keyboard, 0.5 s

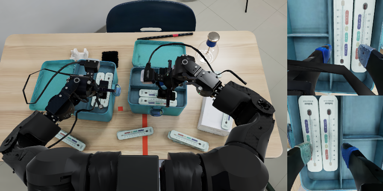R 53 739 315, -31 95 6, 9 -4 100, 41. L -180 747 325, 1 93 36, 99 3 -12, 40. Camera 888, -1 93 37, 100 1 0

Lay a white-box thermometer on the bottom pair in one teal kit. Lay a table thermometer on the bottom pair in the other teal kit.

R> d45 r27 s12 e19 z14 L> d28 r24 s26 i1 e13 l1 z15
